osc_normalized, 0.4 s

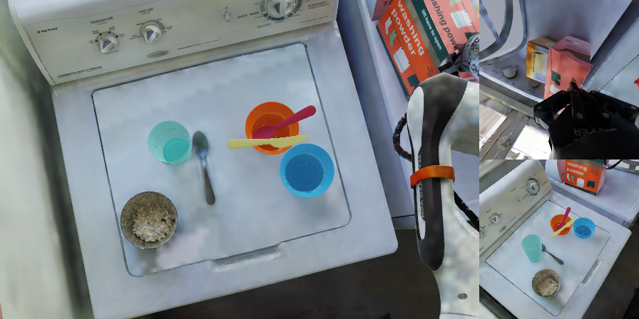R 717 -301 265, 37 -17 -91, -30 91 -30, 0. Camera 485 161 1155, 14 -3 -99, -22 -98 0

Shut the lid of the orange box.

[-0.002, 0.000, -0.092, 0.000, 0.000, 0.000, 1.00]
